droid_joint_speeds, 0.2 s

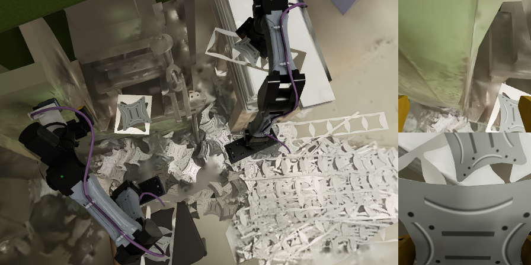R joints -21 98 97 -82 1 47, 307 -368 902, 10 -5 -99, -92 -37 -7, 84. L joints 18 53 66 -47 16 11, 279 293 1013, 83 -1 -55, -2 -100 0, 93. Camera -72 17 1759, 19 -8 -98, -41 -91 0

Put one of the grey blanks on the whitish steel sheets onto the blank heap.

[0.28, -0.31, -0.23, -0.04, -0.07, 0.00, 0.30, 0.00, 0.00, 0.00, 0.00, 0.00, 0.00, 0.00]
